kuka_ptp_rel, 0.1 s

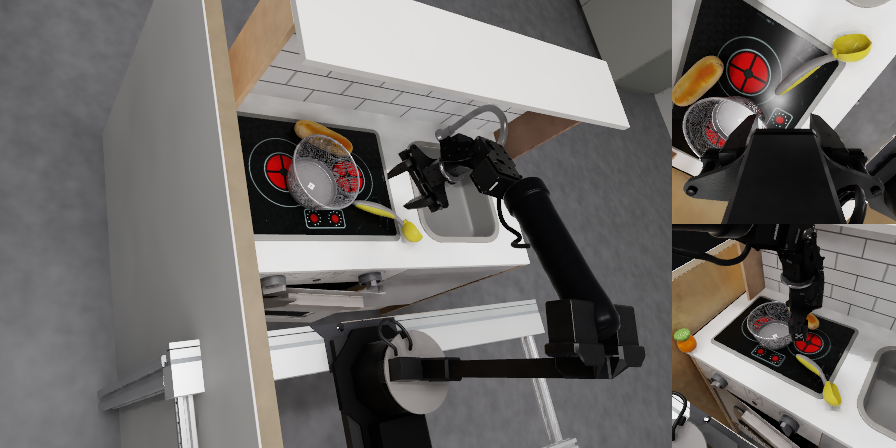R joints -9 -7 30 3 61 51, 264 -38 121, 10 2 -99, -87 -47 -10, 46. Camera 1 500 697, 28 -55 -79, -19 -84 52

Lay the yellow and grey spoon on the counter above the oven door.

PTP_REL {A1 -0.31, A2 0.76, A3 0.46, A4 -0.25, A5 -0.94, A6 4.20}
GRIP(44.6)
